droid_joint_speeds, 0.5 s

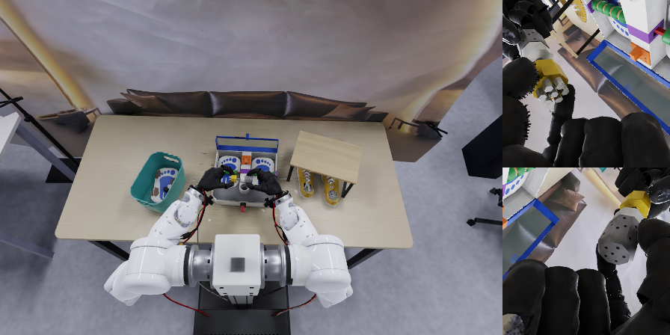R joints -98 -71 69 -89 -29 -33 -17, 409 -32 191, 4 100 8, -100 4 -2, 27, tips -43 -127 196, -22 -158 195, -42 -128 96, -29 -131 86, -8 -124 84. L joints 95 -58 -63 -101 21 -15 10, 411 36 195, -3 -100 -8, 100 -3 0, 28, tips -16 134 200, -11 166 186, -28 134 93, -16 135 89, 2 128 78. Camera -147 -24 1279, 49 -2 -87, -2 -100 1

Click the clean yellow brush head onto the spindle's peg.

[0.00, 0.00, 0.00, 0.00, 0.00, 0.00, 0.00, 1.00, 0.000, 0.000, 0.000, 0.000, 0.000, 0.000, 0.000, 0.000, 0.000, 0.000, 0.000, 0.000, 0.000, 0.000, 0.000, -0.02, -0.07, 0.05, 0.01, 0.06, 0.05, 0.01, 1.00, 0.000, 0.000, 0.000, 0.000, 0.000, 0.000, 0.000, 0.000, 0.000, 0.000, 0.000, 0.000, 0.000, 0.000, 0.000]
